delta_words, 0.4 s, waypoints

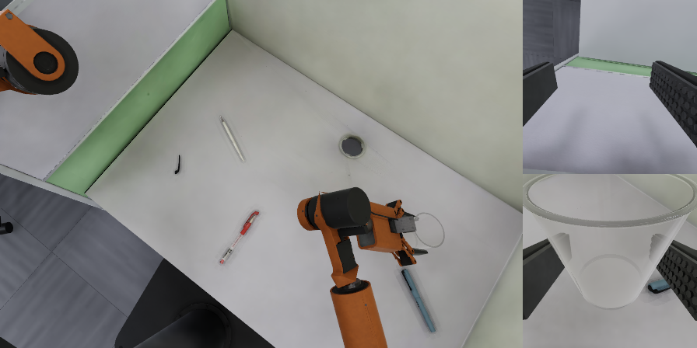R 333 716 61, 78 62 -5, 6 -15 -99, 64. L -451 407 312, -3 100 0, 47 1 88, 72. Camera 807, 0 96 27, 100 0 0

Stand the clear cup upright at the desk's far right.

R right 95 down 39 away 11 tipaway 10 cw 2 tipright 14 close 6 L right 0 tipaway 0
